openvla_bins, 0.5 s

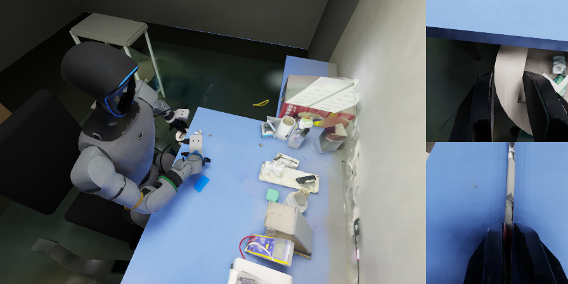R -65 45 901, 1 -22 98, 100 1 -1, 8. L -133 -60 1025, 57 54 62, -15 81 -57, 20. Camera 782, 1 -57 -82

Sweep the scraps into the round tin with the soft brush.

121 128 128 128 126 125 0 128 128 128 128 128 128 0
